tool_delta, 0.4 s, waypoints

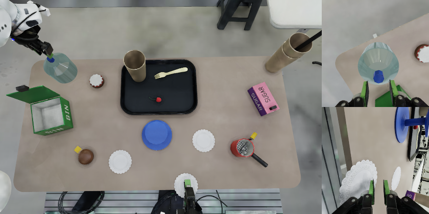R 99 843 -101, -1 56 83, -1 -83 55, 20. L -464 701 400, -1 100 -1, 94 0 -35, 42. Camera 875, -1 97 25, 100 1 0

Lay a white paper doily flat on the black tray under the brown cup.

R504454432500500500501 L500500500500500500499
